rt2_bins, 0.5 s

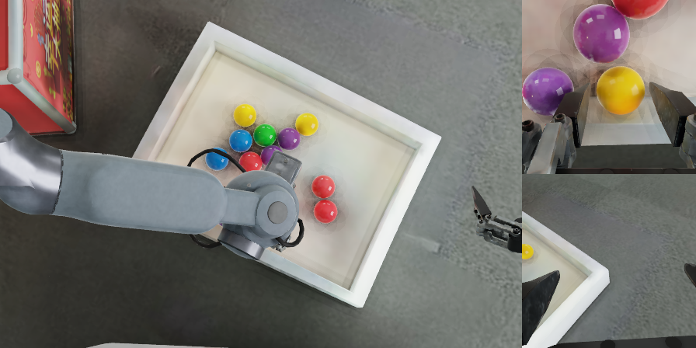R 310 -340 240, 79 21 -58, 27 -96 1, 101. L 240 -1 45, 0 0 -100, -40 -91 0, 50. Camera 122 -8 1188, 19 1 -98, 4 -100 0

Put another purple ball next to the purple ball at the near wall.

0 128 128 128 128 128 128 0 133 127 163 128 129 119 129
